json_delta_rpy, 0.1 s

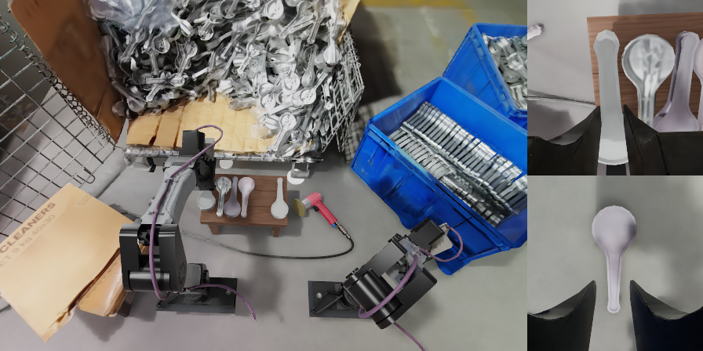R 128 -409 94, 21 -51 -83, -93 -37 -1, 31. L 301 220 211, 45 -3 -89, -1 -100 3, 21. Camera -126 28 1006, 51 2 -86, 3 -100 0

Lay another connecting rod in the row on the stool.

{"right": {"grip": 0.35}, "left": {"grip": 0.00}}
